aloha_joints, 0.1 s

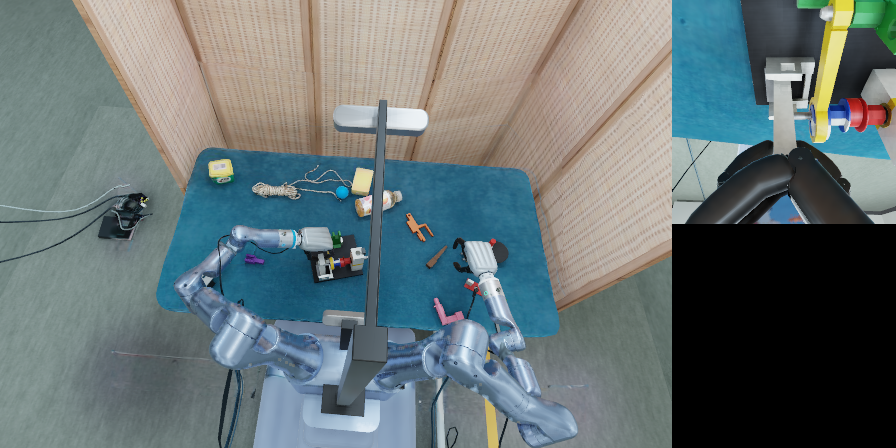R joints -25 -93 69 -104 -159 16 36, 355 -320 196, 21 70 -68, 92 9 37, 40, tips -33 97 115, -52 127 136, -52 87 95, -55 85 65, -70 83 53. L joints -30 -98 -65 -65 45 -49 96, 348 103 100, -47 -17 -86, 29 -96 3, 17, tips 19 101 111, 44 112 136, 38 76 82, 48 74 63, 62 70 51. Camera -155 32 1297, 47 2 -88, 8 -100 2
[-0.524, -1.704, -1.128, -1.142, 0.778, -0.852, 1.670, 0.18, 0.019, 0.101, 0.111, 0.044, 0.112, 0.136, 0.038, 0.076, 0.082, 0.048, 0.074, 0.063, 0.062, 0.070, 0.051, -0.443, -1.617, 1.213, -1.821, -2.783, 0.273, 0.631, 0.42, -0.033, 0.097, 0.115, -0.052, 0.127, 0.136, -0.052, 0.087, 0.095, -0.055, 0.085, 0.065, -0.070, 0.083, 0.053]

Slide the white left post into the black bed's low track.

[-0.531, -1.709, -1.125, -1.143, 0.780, -0.844, 1.664, 0.00, 0.019, 0.101, 0.111, 0.044, 0.112, 0.136, 0.038, 0.076, 0.082, 0.048, 0.074, 0.063, 0.062, 0.070, 0.051, -0.443, -1.617, 1.213, -1.821, -2.783, 0.273, 0.631, 0.47, -0.033, 0.097, 0.115, -0.052, 0.126, 0.135, -0.052, 0.087, 0.095, -0.055, 0.085, 0.065, -0.070, 0.083, 0.053]
